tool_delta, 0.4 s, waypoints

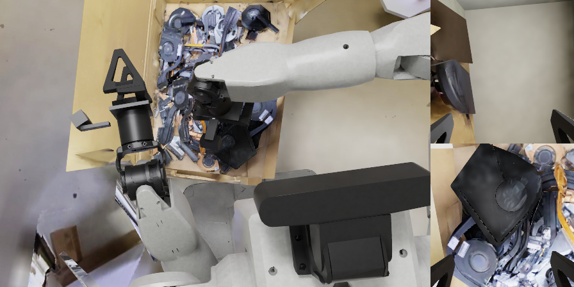R 31 1061 159, 25 94 -22, -94 29 19, 90. L -162 766 211, -19 3 98, 7 -100 5, 89. Camera 1222, 0 100 9, 100 0 0

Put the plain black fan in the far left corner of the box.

R506497515501502500501
